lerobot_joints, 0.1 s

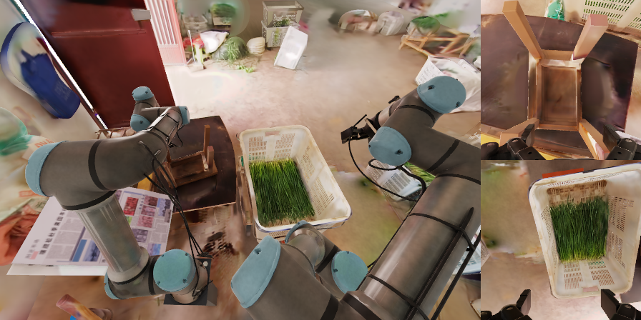R joints 45 -127 110 -95 -70 -42, 373 -335 1097, 47 0 -88, -1 100 -1, 88. L joints 97 -70 92 -118 -94 254, 623 458 844, 11 -7 -99, -92 -39 -8, 88. Camera -128 60 1582, 64 2 -77, 2 -100 -1
{"right_j1.pos": 44.5, "right_j2.pos": -126.6, "right_j3.pos": 110.5, "right_j4.pos": -94.7, "right_j5.pos": -70.4, "right_j6.pos": -41.9, "right_grip.pos": 100, "left_j1.pos": 96.5, "left_j2.pos": -69.7, "left_j3.pos": 91.6, "left_j4.pos": -118.0, "left_j5.pos": -94.5, "left_j6.pos": 253.7, "left_grip.pos": 100}

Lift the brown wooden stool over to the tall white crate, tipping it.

{"right_j1.pos": 44.5, "right_j2.pos": -126.6, "right_j3.pos": 110.5, "right_j4.pos": -94.7, "right_j5.pos": -70.4, "right_j6.pos": -41.9, "right_grip.pos": 100, "left_j1.pos": 94.0, "left_j2.pos": -71.9, "left_j3.pos": 93.7, "left_j4.pos": -117.8, "left_j5.pos": -91.8, "left_j6.pos": 251.0, "left_grip.pos": 100}
